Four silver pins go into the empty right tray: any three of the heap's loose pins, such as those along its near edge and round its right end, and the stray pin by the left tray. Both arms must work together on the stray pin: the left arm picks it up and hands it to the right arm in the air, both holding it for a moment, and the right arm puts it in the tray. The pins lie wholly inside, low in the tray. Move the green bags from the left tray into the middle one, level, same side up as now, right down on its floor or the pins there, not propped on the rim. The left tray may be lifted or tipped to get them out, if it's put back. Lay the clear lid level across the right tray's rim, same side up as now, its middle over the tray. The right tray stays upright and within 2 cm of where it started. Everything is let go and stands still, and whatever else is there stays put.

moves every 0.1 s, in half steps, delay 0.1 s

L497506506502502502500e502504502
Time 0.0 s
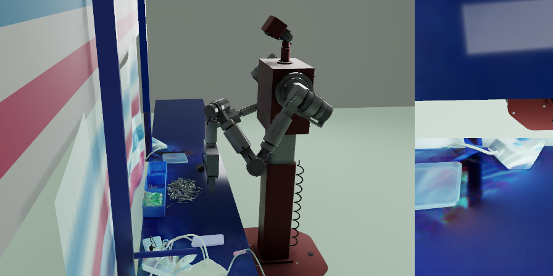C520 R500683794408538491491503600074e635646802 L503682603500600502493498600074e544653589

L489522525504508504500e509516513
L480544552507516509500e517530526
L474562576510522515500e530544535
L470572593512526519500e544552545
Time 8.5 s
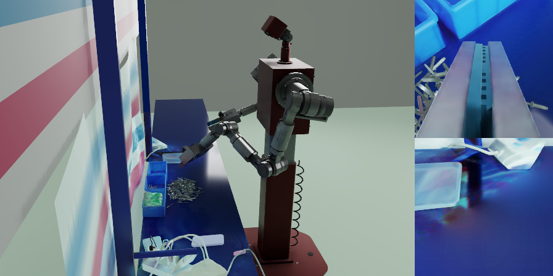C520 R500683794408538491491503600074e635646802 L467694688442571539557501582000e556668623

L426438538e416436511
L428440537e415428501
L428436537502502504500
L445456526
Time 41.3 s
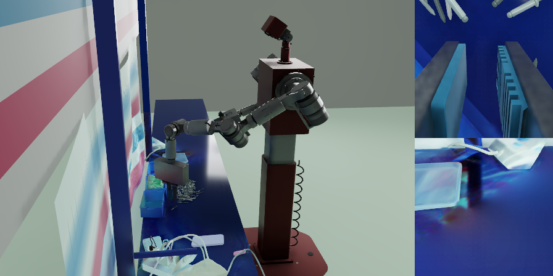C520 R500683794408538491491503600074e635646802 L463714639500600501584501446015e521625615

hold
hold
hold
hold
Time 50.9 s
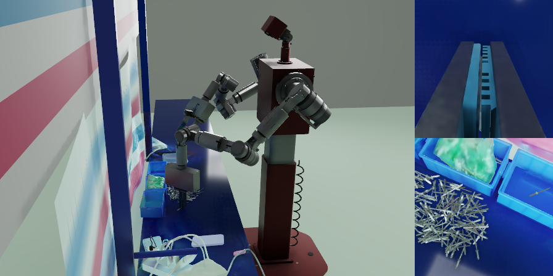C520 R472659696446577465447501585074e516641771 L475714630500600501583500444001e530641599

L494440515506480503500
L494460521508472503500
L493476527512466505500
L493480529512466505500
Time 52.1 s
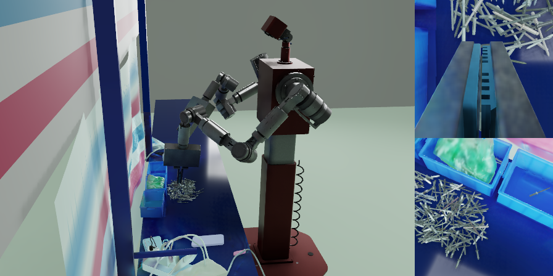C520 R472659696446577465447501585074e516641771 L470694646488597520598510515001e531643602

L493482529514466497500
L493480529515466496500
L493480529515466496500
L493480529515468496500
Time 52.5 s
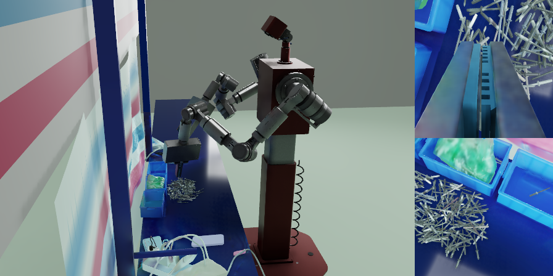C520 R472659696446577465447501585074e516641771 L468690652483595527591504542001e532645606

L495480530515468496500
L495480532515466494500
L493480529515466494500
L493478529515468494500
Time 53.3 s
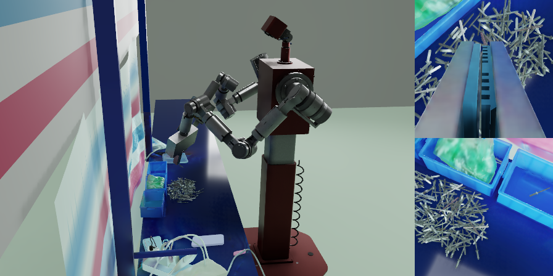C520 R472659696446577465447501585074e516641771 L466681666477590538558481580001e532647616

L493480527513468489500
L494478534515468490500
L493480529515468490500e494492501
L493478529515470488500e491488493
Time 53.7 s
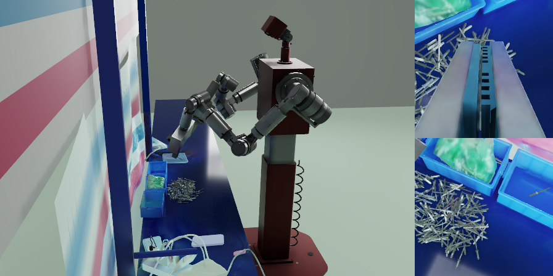C520 R472659696446577465447501585074e516641771 L464676673474587541534468589001e532646621

L495480532515470488500
L493480529515468488500
L493478531515470488500e491488505
L493478531513470487500e488484495
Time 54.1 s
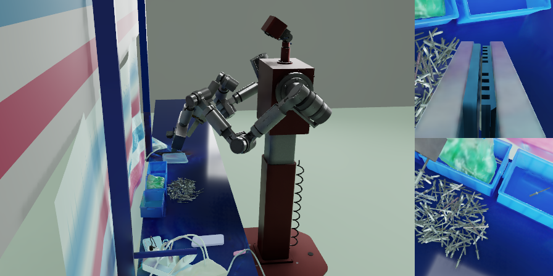C520 R472659696446577465447501585074e516641771 L462671679472585545508455589001e531644623

L493478531514470485500
L493478529514470485500
L493478531514470485500
L497478530514472485500e488482495
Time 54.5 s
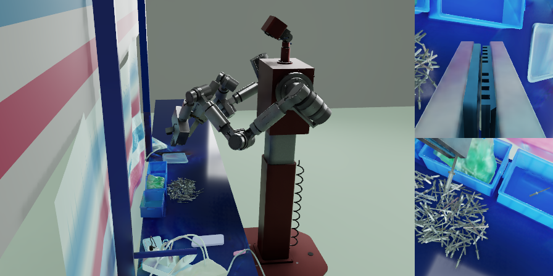C520 R472659696446577465447501585074e516641771 L461667685470583547481446582001e529642625

L501478526511474487500e486482482
L512476521507482491500
L520476518505488492500
L522478516505490494500
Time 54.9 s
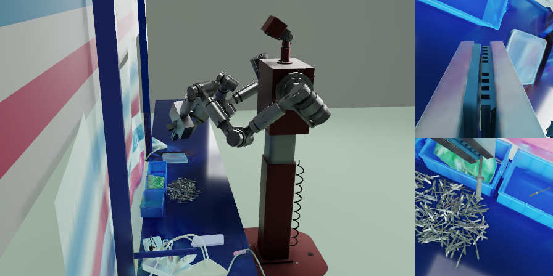C520 R472659696446577465447501585074e516641771 L462662690470582548462443573001e528639626

L523480514505490494500e490488477
L513488507502494498500e487486470
L504498500
hold
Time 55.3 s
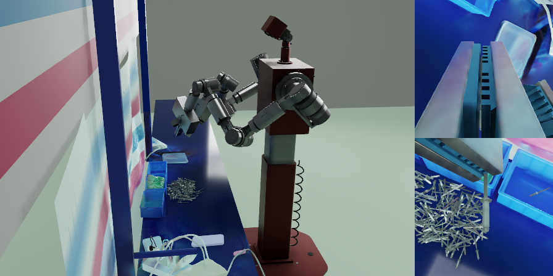C520 R472659696446577465447501585074e516641771 L466658693469582549456442569001e526637624

hold
hold
R500500502500500500460
R500498504500500500460
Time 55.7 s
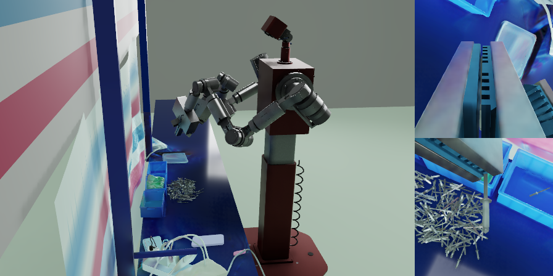C520 R472659696446577466447501585063e516641771 L466658693469582549457442569001e526637624

R500498502500500500462
R500500502500500500475
R500500502500500500490
hold
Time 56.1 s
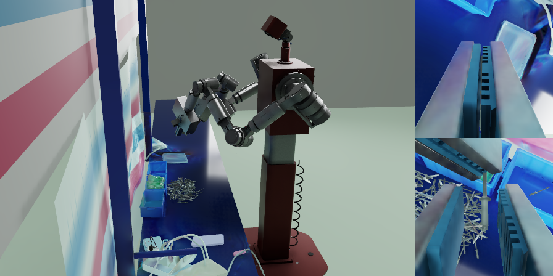C520 R472659696446577466447501585016e516641772 L466658693469582549457442569001e526637624

hold
hold
hold
R500500500500500500495
R500502500500500500495
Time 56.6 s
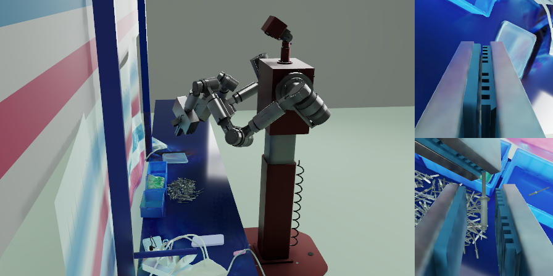C520 R472659696446577466447501585012e516641772 L466658693469582549457442569001e526637624

R500500500500500500495
R500500500500500500495
hold
hold
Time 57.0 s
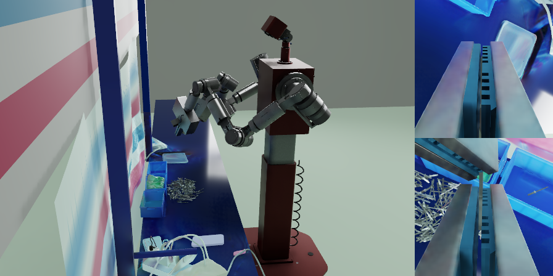C520 R472659696446577466447500585002e516641772 L466658693469582549457442570001e526637624

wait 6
L500500500500500500519
L500500500500500498519
L500500500500500500506
hold
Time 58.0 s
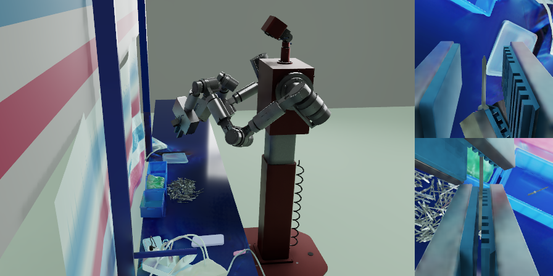C520 R472659696446577466447500585002e516641772 L466659693469582549457443569020e526637624

hold
hold
L507482491
L512464479
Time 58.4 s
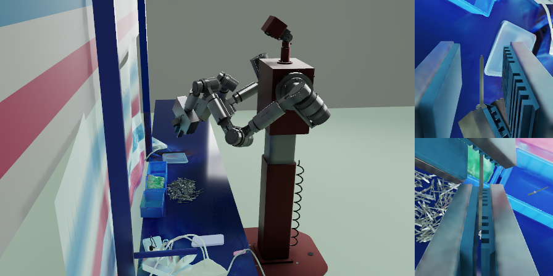C520 R472659696446577466447500585002e516641772 L466658693469582549457442569020e526637623

L520452466e484472460
L525446458e481466450
L526446444
L533450439
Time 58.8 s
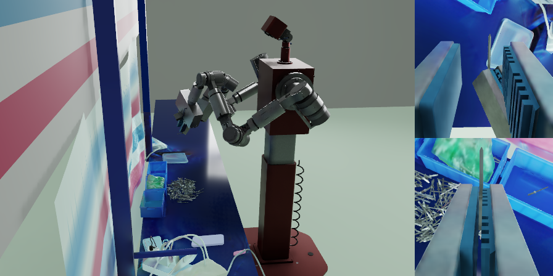C520 R472659696446577466447500585002e516641772 L471648685469582549457442569020e524632616

L535450437
L535452437
L525460454e495478467
L517474468e497482476
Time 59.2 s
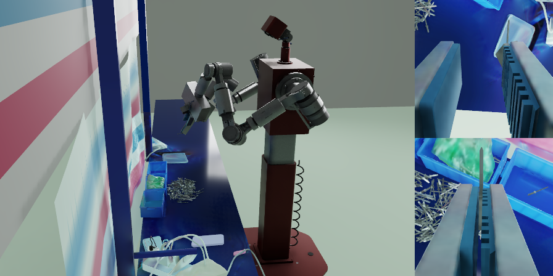C520 R472659696446577466447500585002e516641772 L478637673469582549457442569020e523629610

L510486483
L502496496
hold
hold
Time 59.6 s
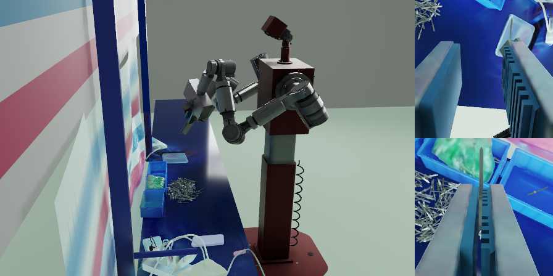C520 R472659696446577466447500585002e516641772 L480634669469582549457442569020e522627607

hold
R496506498e500500500
R485526494502496498500e501506506
R467550490502494496500e503510510
R453574491503494492500e504516517
R442594498503494492500e506518521
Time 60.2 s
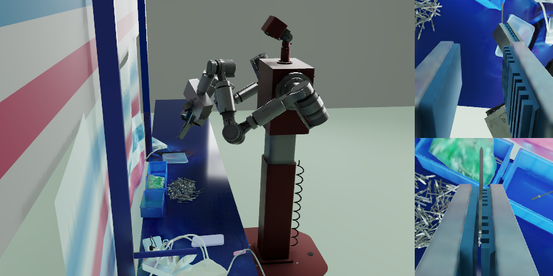C520 R466666695448578465445501583002e517643774 L480634669469582549457442569020e522627607

R433606509501494494500e507522525
R427614520498494496500e509524527
R428616535e511522525
R430614549e510520523
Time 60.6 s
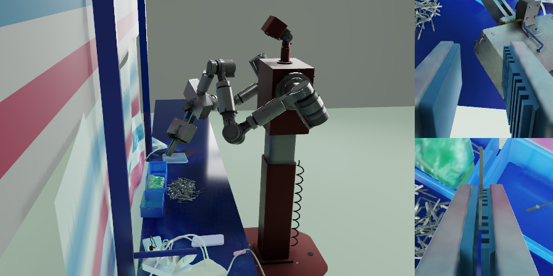C520 R451689697453580463441503581002e518647779 L480634669469582549457442569020e522627607

R438600556502500502500e510516519
R448582557e508514517
R463564550502502502500e507510513
R479536530e505508509
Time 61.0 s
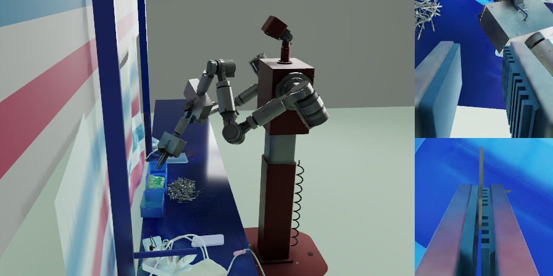C520 R438710709452580464441501581002e520651783 L480634669469582549457442569020e522627607

R493514511e502502502
hold
hold
hold
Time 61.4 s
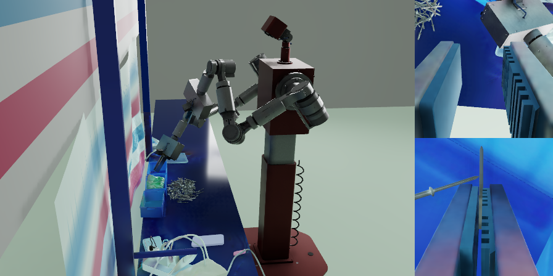C520 R437713712452580465442500581002e521651784 L480634669469582549457442569020e522627607

hold
R500500500500500500520
R500500500500500500520
R500500502500500500506
hold
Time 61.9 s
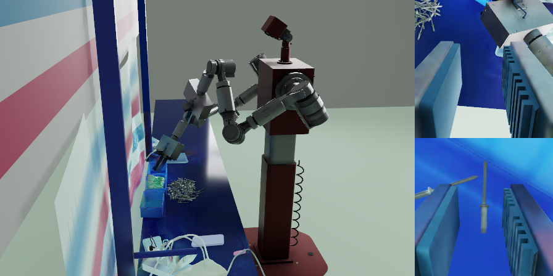C520 R437713712452580465441500581021e521651784 L480634669469582549457442569020e522627607

hold
hold
R504482502
R506462505
R520444498
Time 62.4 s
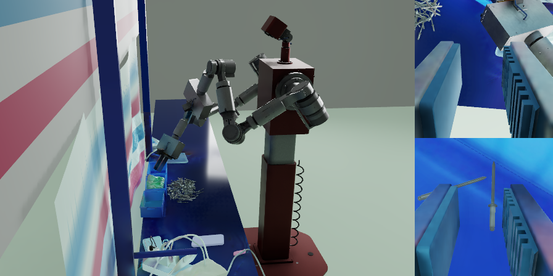C520 R438711712452580464441501581021e520651785 L480634669469582549457442569020e522627607

R535434494500498502500e486488535
R546446487500494502500e490492533
R553454477498492504500
R542470482
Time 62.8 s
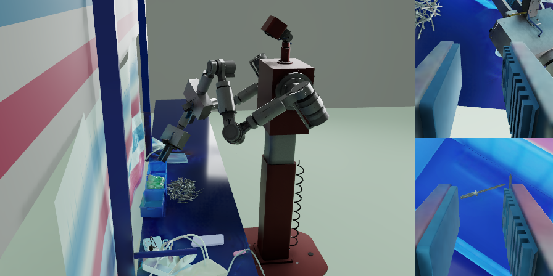C520 R445698709452579462439500579021e519650790 L480634669469582549457442569020e522627607

R529480489500496502500
R515490494
R502498498
hold
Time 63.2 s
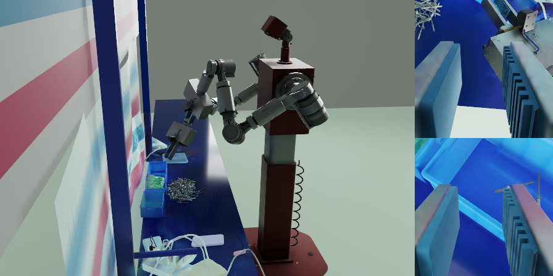C520 R451694706452578460436500577021e520651791 L480634669469582549457442569020e522627607

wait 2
R523524488e512512497
R585578459502498502500e541540494
R642608435500492504500e563558495
R631580439496488502500e555546498
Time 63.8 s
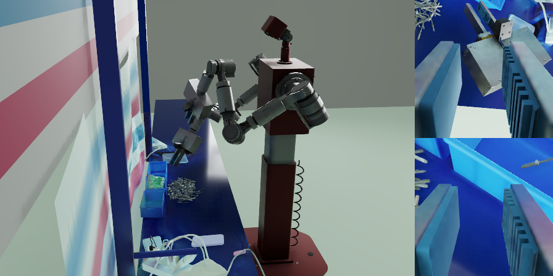C520 R463705701451578461437499577021e524656791 L480634669469582549457442569020e522627607

R561534474498494500500e526520501
R511504495
hold
hold
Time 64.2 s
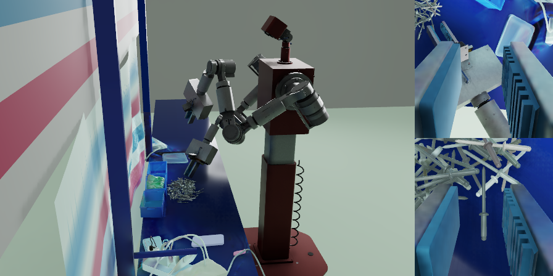C520 R476712695453577457433500574021e530661790 L480634669469582549457442569020e522627607

hold
R500506500500500500490
R500510500500500500490
R500510502
R500508502
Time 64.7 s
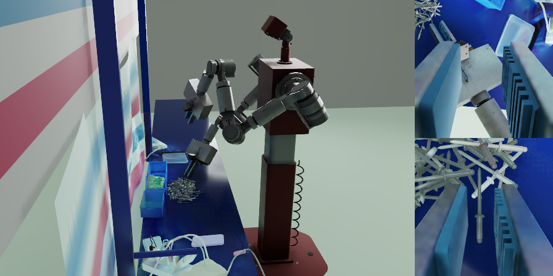C520 R476713695452577457433500574013e531661790 L480634669469582549457442569020e522627607

R500508500
R500508500
R500506500
hold
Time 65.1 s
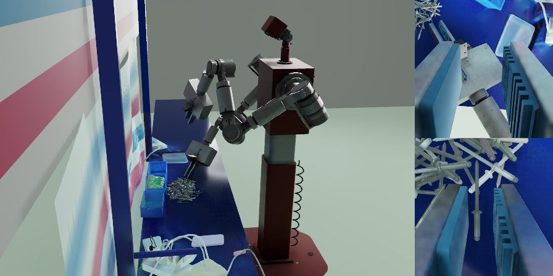C520 R475715695452577457433500574012e531661790 L480634669469582549457442569020e522627607

R500502500
hold
R500502500
R500504500
hold
R500502500
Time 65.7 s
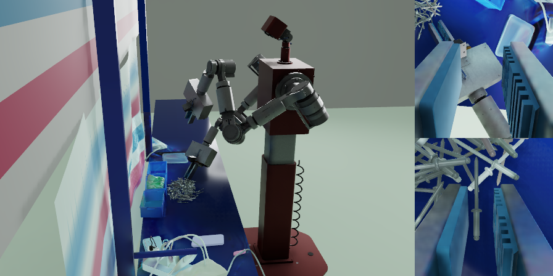C520 R475715695452577457433500574012e531662790 L480634669469582549457442569020e522627607

R500502500
R500504500
hold
R500502500
R500502500
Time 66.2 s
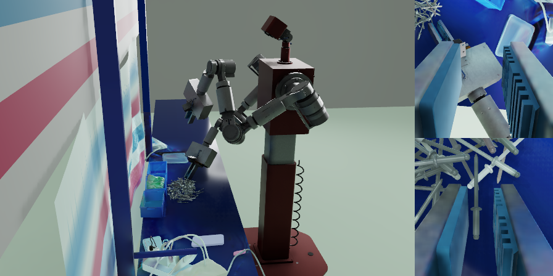C520 R475716695452577457433500574012e531662790 L480634669469582549457442569020e522627607

R500504500
hold
hold
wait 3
R500500500500500500495
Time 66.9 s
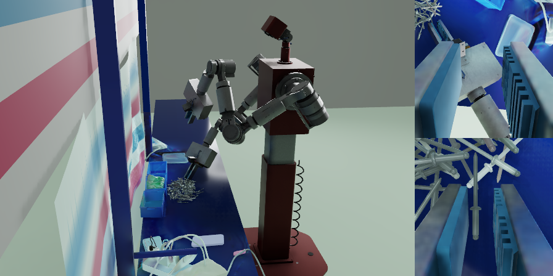C520 R475716695452577457433500574012e532662790 L480634669469582549457442569020e522627607

R500500500500500500495
R500500500500500500495
R500500500500500500495
hold
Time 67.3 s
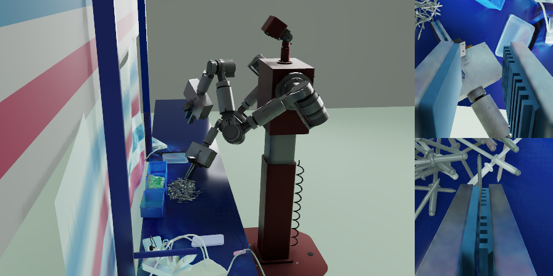C520 R475716695452577457433500574001e531662790 L480634669469582549457442569020e522627607

hold
hold
R500500500500500500506
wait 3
R494474503
R489448505
R460440518500502500500
R434440531502506498500
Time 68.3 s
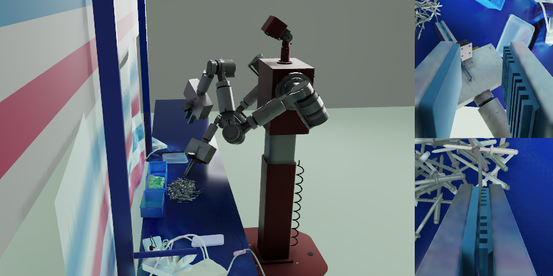C520 R474710696453577457433501575001e529659791 L480634669469582549457442569020e522627607

R426442536502506498500
R422440534502506498500
R441456528
R460468520
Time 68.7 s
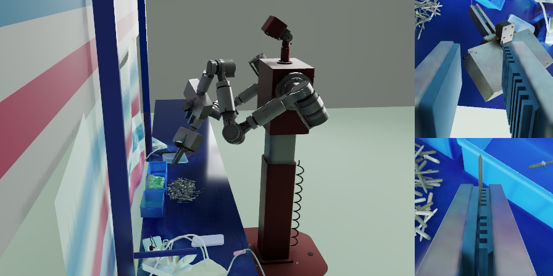C520 R458698704452578460437500577001e520652792 L480634669469582549457442569020e522627607

R481486510
R496498502
hold
hold
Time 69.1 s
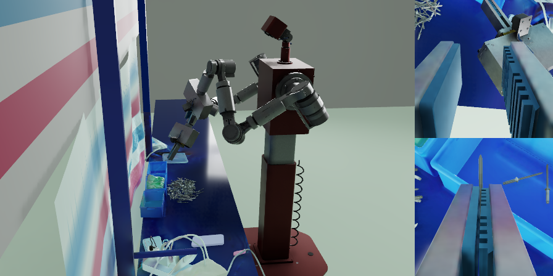C520 R454695706452578461437500578001e518649793 L480634669469582549457442569020e522627607

hold
R494504501e500500498
R479516504500502498500e503502492
R463532508e505506486
R450544515500504498500e506508483
R448554521500506498500e508508481
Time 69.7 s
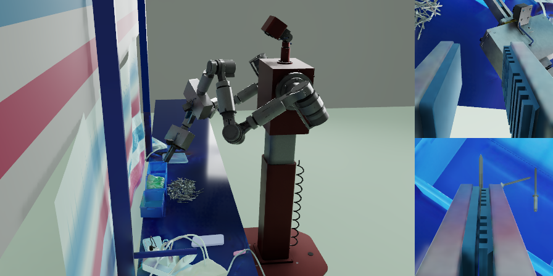C520 R448700707452579462438500578001e518649791 L480634669469582549457442569020e522627607

R451558525500506498500e508508481
R459554528502506498500e508506483
R469544525e506504485
R482526514e505504492
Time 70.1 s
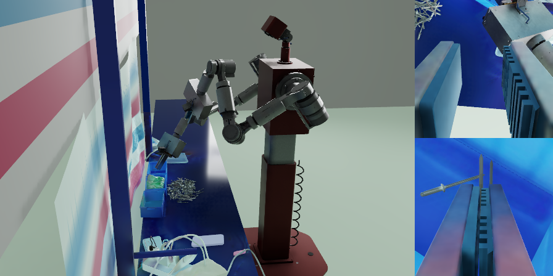C520 R438711713451580465441500581001e520651787 L480634669469582549457442569020e522627607

R495510506e502502496
hold
hold
hold
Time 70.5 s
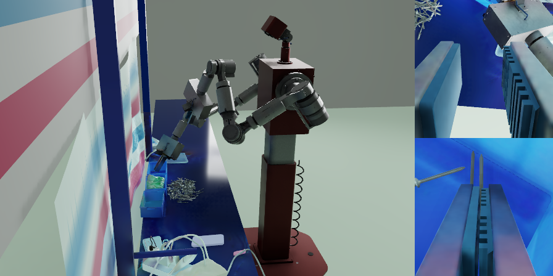C520 R436714714451580465441500581001e520651787 L480634669469582549457442569020e522627607

hold
R498500500500500500521
R500500498500500500521
R500500498500500500506
hold
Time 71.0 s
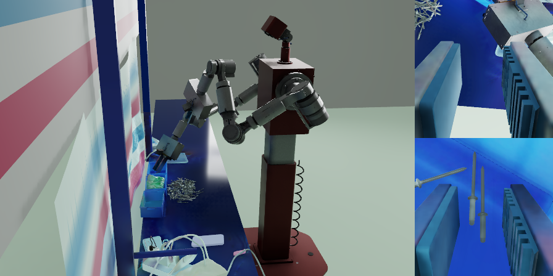C520 R437714714452580465441500581021e520651787 L480634669469582549457442569020e522627607

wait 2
R504478504
R507456507
R520444498500508502500
R533440491500516502500
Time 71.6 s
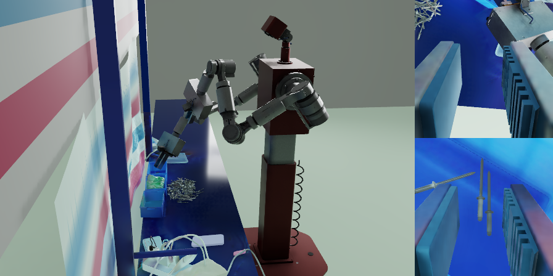C520 R438708714451580465442500582021e520651788 L480634669469582549457442569020e522627607

R544446481500520502500e501500490
R553456473500526502500e505502472
R541468478502520502500
R528478483502512500500
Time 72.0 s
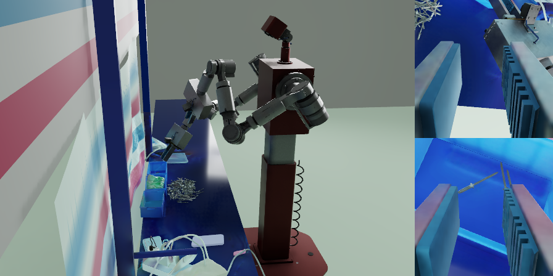C520 R448697710445579473456501590021e521652786 L480634669469582549457442569020e522627607

R513490491500506500500
hold
hold
hold
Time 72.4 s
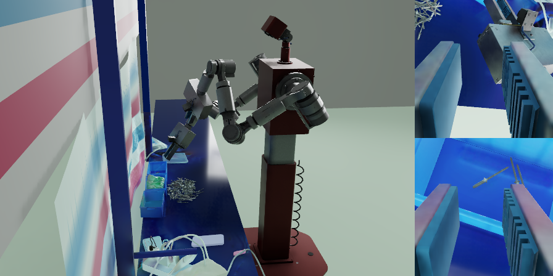C520 R450695709444579476460500592021e522652782 L480634669469582549457442569020e522627607

hold
R515516494502504500500e509508489
R549552477504512498500e536526466
R589582457504518498500e567542441
R617582440502522502500e588546427
R630564429498520504500e599536424
